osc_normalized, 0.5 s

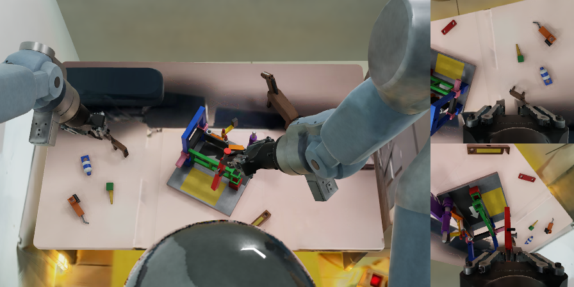R 444 -64 213, 34 55 -76, -62 74 26, 12. L 547 184 165, 9 -25 -96, 27 94 -21, 18. Camera 5 8 1215, 43 -5 -90, -11 -99 0

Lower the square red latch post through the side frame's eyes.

[0.046, -0.105, -0.020, -0.161, -0.156, 0.238, 1.00, 0.000, 0.000, 0.000, 0.000, 0.000, 0.000, 0.63]
